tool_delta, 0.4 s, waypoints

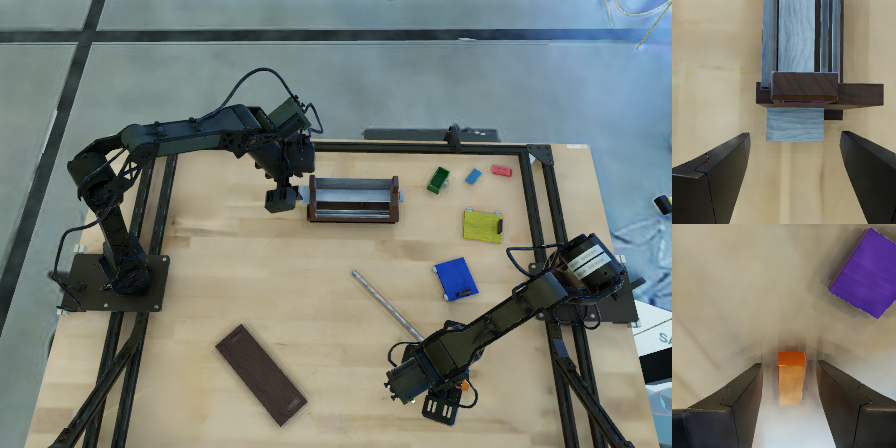R 232 1005 119, 26 96 -8, 33 -1 94, 32. L -88 923 517, 37 93 -1, -2 -1 -100, 54. Camera 1023, 0 91 42, 100 0 0

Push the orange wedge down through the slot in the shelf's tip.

R500501501500500500469 L500500500500500500501
